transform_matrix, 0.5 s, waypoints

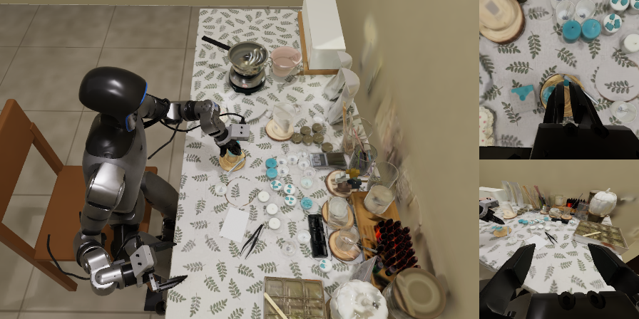R 164 -271 195, 89 38 -26, 40 -92 0, 82. L 306 149 54, 51 -2 -86, -5 -100 0, 9. Camera 315 -579 1101, 0 55 -83, 100 1 0
right matrix: 0.241 0.397 0.886 0.164 0.100 -0.918 0.384 -0.271 0.965 -0.004 -0.260 0.195; gripper: 0.082
left matrix: 0.860 -0.049 0.509 0.306 -0.044 -0.999 -0.022 0.149 0.509 -0.003 -0.861 0.054; gripper: 0.009

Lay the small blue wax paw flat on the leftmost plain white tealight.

right matrix: 0.241 0.397 0.886 0.164 0.100 -0.918 0.384 -0.271 0.965 -0.003 -0.261 0.195
left matrix: 0.828 -0.309 0.467 0.360 -0.280 -0.951 -0.132 0.038 0.485 -0.022 -0.874 0.045; gripper: 0.003
